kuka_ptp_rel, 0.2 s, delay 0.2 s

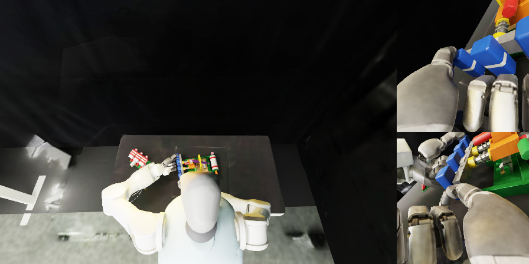R joints 33 -26 9 90 78 -2 -4, 358 113 65, 86 49 13, 44 -85 28, 0, tips -29 -94 192, -28 -96 194, -18 -76 102, 2 -77 94, 20 -85 82. L joints 64 -51 -7 80 30 -6 -12, 516 142 72, 50 -87 4, 3 -3 -100, 58, tips -54 67 199, -54 137 199, -20 77 100, 0 79 94, 18 86 83. Camera -91 25 1366, 54 -2 -84, -2 -100 1

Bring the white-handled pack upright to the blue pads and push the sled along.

R: PTP_REL {A1 0.01, A2 0.12, A3 0.09, A4 -0.13, A5 0.17, A6 -0.04, A7 -0.10}
L: PTP_REL {A1 -0.08, A2 -2.43, A3 -0.25, A4 0.96, A5 -0.29, A6 1.38, A7 -0.33}
L: GRIP(69.4)
L: SET_thumb({thumb_x -0.4, thumb_y -0.9, thumb_z 0.0})
